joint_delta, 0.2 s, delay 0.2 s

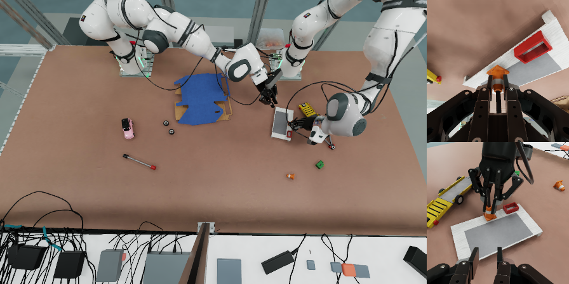R joints 69 73 2 -46 -52 160 60, 330 368 113, 49 60 -63, 78 -63 0, 28. L joints 31 25 -28 -126 -5 120 -24, 419 489 56, -44 -28 -85, 50 -87 3, 19. Camera 839 28 932, -32 0 -95, -2 100 1

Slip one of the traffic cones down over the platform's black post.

R500500500500500500500499 L490495506491523516487513
